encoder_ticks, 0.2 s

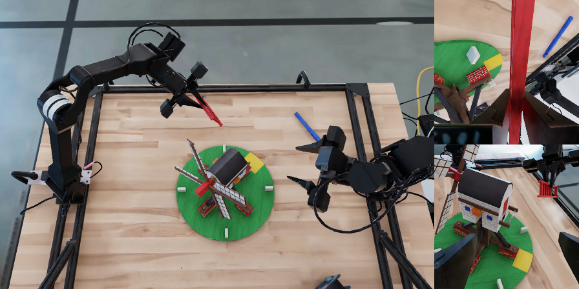R joints 24 61 61 -40 41 20, -12 -158 284, 37 80 -48, 93 -35 14, 69. L joints 48 113 86 -40 51 -80, 231 70 150, -34 -73 -59, 56 -66 49, 9. Camera -297 26 1022, 41 0 -91, -1 -100 -1
2323,2742,2741,1590,2517,2272,69,2595,3331,3024,1593,2624,1133,9

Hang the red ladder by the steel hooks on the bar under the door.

2444,2807,2796,1426,2627,2574,70,2595,3331,3024,1593,2624,1133,0
